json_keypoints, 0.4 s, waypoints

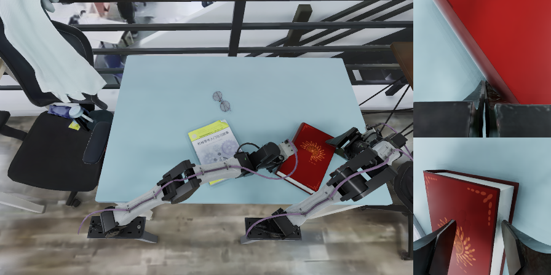R 329 -580 61, 69 26 -67, -37 -67 -64, 60. L 276 -353 21, 36 -81 -47, -92 -40 -1, 0. Camera -97 -36 957, 46 0 -89, 1 -100 1
{"right": {"points": [245.4, -612.1, 141.5, 343.3, -553.4, 86.8, 313.9, -607.4, 35.2]}, "left": {"points": [232.9, -256.6, 77.5, 266.5, -357.4, 20.7, 284.8, -349.4, 20.9]}}

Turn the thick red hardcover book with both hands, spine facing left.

{"right": {"points": [268.0, -609.8, 129.1, 354.5, -530.5, 81.9, 334.8, -582.9, 25.1]}, "left": {"points": [200.2, -279.9, 81.2, 225.5, -385.0, 28.1, 244.5, -378.5, 28.1]}}
